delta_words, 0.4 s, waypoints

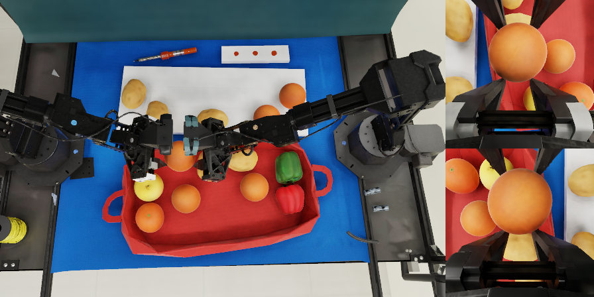R -70 853 241, -62 78 -3, -3 2 100, 34. L -149 833 238, 46 89 0, 4 -2 -100, 35. Camera 977, 0 95 30, 100 0 0

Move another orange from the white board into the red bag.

R left 22 down 43 near 9 ccw 1 open 1 L left 15 down 54 near 11 tipright 2 close 1
